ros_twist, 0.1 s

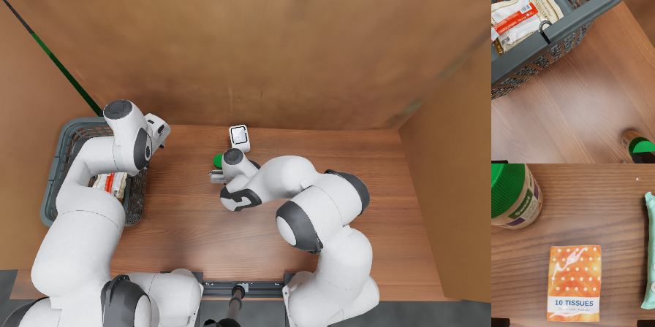R 427 47 81, 0 0 -100, 1 -100 0, 78. L 430 325 346, 0 0 -100, 87 -49 0, 77. Camera 63 11 1179, 38 -1 -92, 2 -100 2

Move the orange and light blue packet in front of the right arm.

right_twist: {linear: {x: 0.003, y: -0.001, z: 0.016}, angular: {x: 0.00, y: 0.00, z: 0.00}}
right_gripper: {position: 0.078}
left_twist: {linear: {x: 0.000, y: 0.000, z: 0.000}, angular: {x: 0.00, y: 0.00, z: 0.00}}
left_gripper: {position: 0.078}
